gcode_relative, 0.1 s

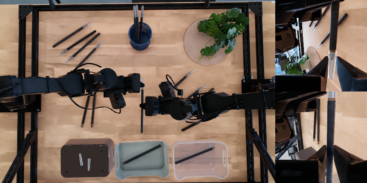R -38 -3 98, 3 85 -52, -2 -52 -85, 8. L 39 4 100, -2 -85 -53, 2 53 -85, 9. Camera -19 12 859, 4 1 -100, -2 -100 -1

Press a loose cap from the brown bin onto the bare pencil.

T1 G91 G1 X1.0 Y0.4 Z0.8 A0.1 B0.0 C-0.3 S0.0
T2 G91 G1 X-8.0 Y0.3 Z0.0 A0.0 B0.0 C0.0 S0.0
